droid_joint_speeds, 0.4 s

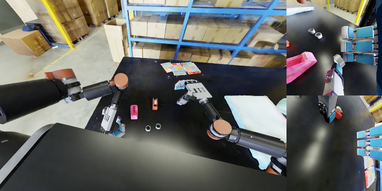R joints 147 -71 -4 88 -44 -54 -67, 573 -152 121, 5 18 -98, -98 19 -2, 99, tips -100 -46 146, -136 -163 144, -109 -182 141, -80 -198 138. L joints -150 -92 -21 58 70 128 151, 314 215 24, 18 -64 -74, -97 -23 -4, 5, tips -99 71 132, -87 96 122, -53 95 103, -27 108 92. Torso joints 469. Base. Head 12 52. Camera 129 13 650, 61 14 -78, 21 -98 -1

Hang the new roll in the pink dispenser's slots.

[0.00, 0.00, 0.00, 0.00, 0.00, 0.00, 0.00, 0.29, 0.000, 0.000, 0.000, 0.000, 0.000, 0.000, 0.000, 0.000, 0.000, 0.000, 0.000, 0.000, -0.03, 0.02, -0.01, 0.06, -0.07, 0.01, -0.08, 0.96, 0.000, 0.000, 0.000, 0.000, 0.000, 0.000, -0.002, 0.004, 0.006, -0.002, 0.004, 0.006, 0.000, 0.000, 0.000, 0.000, 0.00, 0.00]
